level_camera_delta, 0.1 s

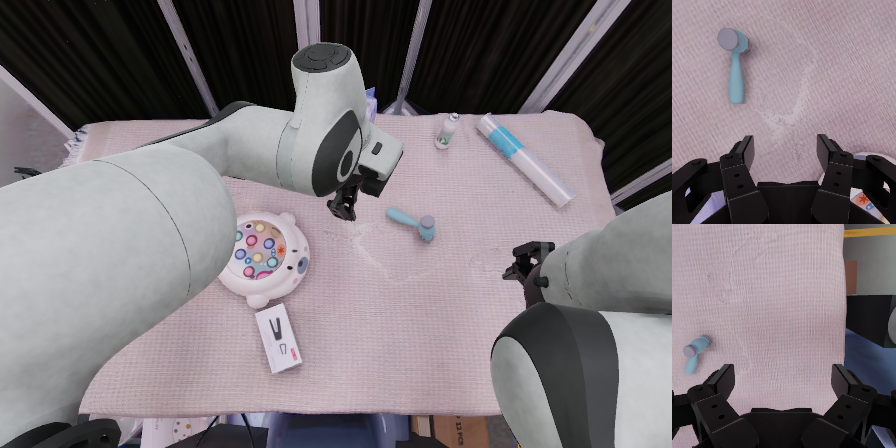R 242 515 79, 0 100 1, -6 2 -100, 85. L 37 642 305, 17 98 -10, -48 -1 -88, 56. Camera 820, -1 93 37, 100 1 0

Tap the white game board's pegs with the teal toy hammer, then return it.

L545526531499506497501
